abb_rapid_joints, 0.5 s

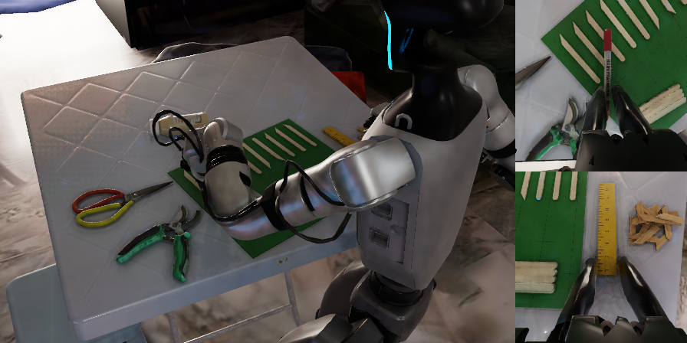R joints 35 -20 -23 -51 51 66 -20, 159 -235 11, 61 -12 -78, -24 -97 -3, 26. L joints -54 30 -36 8 -7 74 -52, 333 74 45, 22 -35 -91, -82 -58 2, 9. Camera -216 632 746, 48 -60 -65, -78 -62 0
T_ROB_R: MoveAbsJ [35.0,-19.8,-22.9,-50.7,50.9,65.9,-19.7], vmax, fine, tool0;
T_ROB_R: g_MoveTo 26.3;
T_ROB_L: MoveAbsJ [-53.5,30.4,-36.4,7.9,-6.8,73.6,-52.0], vmax, fine, tool0;
T_ROB_L: g_MoveTo 8.9;

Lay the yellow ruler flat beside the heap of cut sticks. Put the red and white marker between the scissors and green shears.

T_ROB_R: MoveAbsJ [35.1,-20.6,-21.5,-49.8,50.1,64.6,-19.5], vmax, fine, tool0;
T_ROB_R: g_MoveTo 40.4;
T_ROB_L: MoveAbsJ [-51.5,18.5,-14.4,9.7,-2.9,91.9,-32.9], vmax, fine, tool0;
T_ROB_L: g_MoveTo 0.0;
